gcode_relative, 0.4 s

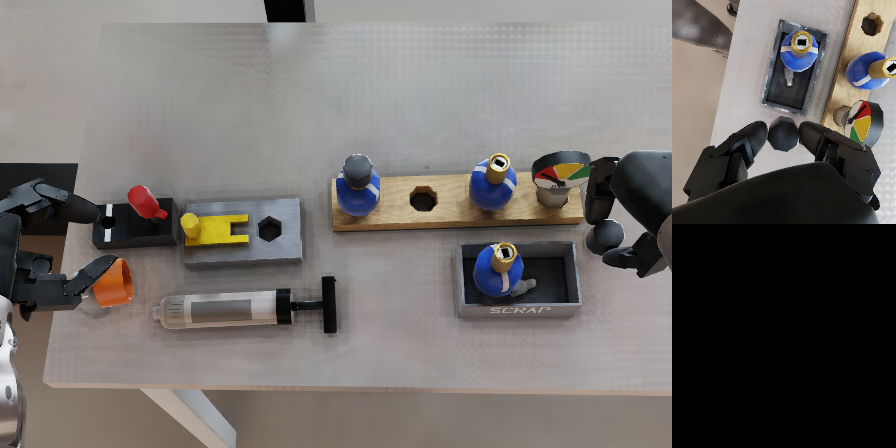R 307 -228 129, -9 25 -96, 96 26 -2, 28, tips -12 65 128, -12 101 126, -47 42 59. L 281 232 186, 37 -79 -49, 91 42 -1, 37, tips 8 61 125, 9 106 132, 45 42 56. Camera 8 -4 865, 39 4 -92, 2 -100 -3

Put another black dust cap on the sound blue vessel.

T1 G91 G1 X38.9 Y43.6 Z0.9 A0.4 B0.1 C-0.4 S13.5
T2 G91 G1 X0.0 Y0.0 Z0.0 A0.0 B0.0 C0.0 S42.3
